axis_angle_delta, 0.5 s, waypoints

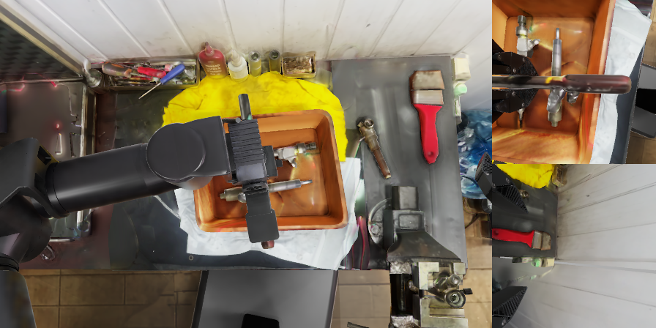R 480 -334 203, 79 22 -57, 26 -97 -1, 103. L 360 94 87, -2 -1 -100, -36 93 0, 17. Camera 300 53 858, 10 9 -99, 20 -98 -7

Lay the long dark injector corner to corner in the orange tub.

left position: 0.1 0.2 0.0; rotation: 0.95 -0.31 0.03 0.5; gripper: 0.0
